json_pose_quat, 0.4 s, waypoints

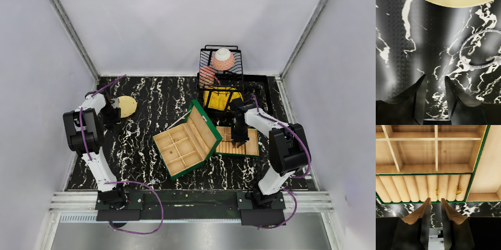R 253 -226 51, 6 -1 -100, -9 -100 1, 16. L 351 374 40, 9 0 -100, 14 -99 1, 26. Camera -167 -3 955, 51 1 -86, 0 -100 -1
{"right": {"position": [0.253, -0.226, 0.051], "rotation": [0.004, 0.999, -0.044, 0.029], "gripper": 0.016}, "left": {"position": [0.351, 0.374, 0.040], "rotation": [0.002, 0.997, 0.069, 0.043], "gripper": 0.026}}

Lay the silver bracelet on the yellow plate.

{"right": {"position": [0.253, -0.227, 0.045], "rotation": [0.005, 0.999, -0.044, 0.028], "gripper": 0.015}, "left": {"position": [0.385, 0.343, 0.036], "rotation": [0.003, 0.997, 0.077, 0.028]}}
